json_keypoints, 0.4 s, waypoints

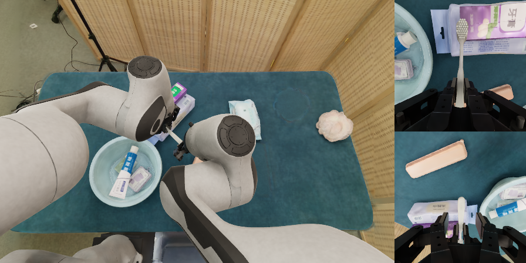R 354 13 228, 27 30 -91, -74 67 1, 42. L 424 89 171, 0 0 -100, 74 -67 0, 10. Camera 140 -24 854, 37 1 -93, 3 -100 0
{"right": {"points": [321.0, -23.4, 337.3, 376.4, -7.8, 227.6, 330.8, 34.0, 228.0]}, "left": {"points": [423.1, 89.4, 291.4, 434.7, 79.1, 171.4, 412.3, 99.5, 171.3]}}

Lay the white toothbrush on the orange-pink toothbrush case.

{"right": {"points": [336.4, -5.2, 277.0, 391.8, 10.5, 167.3, 346.3, 52.1, 167.6]}, "left": {"points": [425.8, 89.4, 289.6, 433.0, 82.5, 169.6, 418.3, 96.1, 169.6]}}
